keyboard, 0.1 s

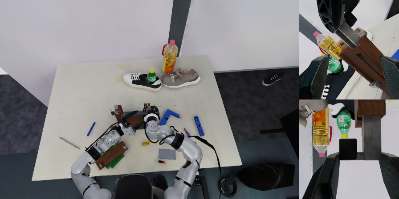R 7 782 373, -6 50 86, -100 -1 -7, 41. L -49 822 340, 78 -5 63, 47 71 -52, 59. Camera 1035, 0 88 47, 100 -1 0

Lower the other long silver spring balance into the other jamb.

R> f4 x41
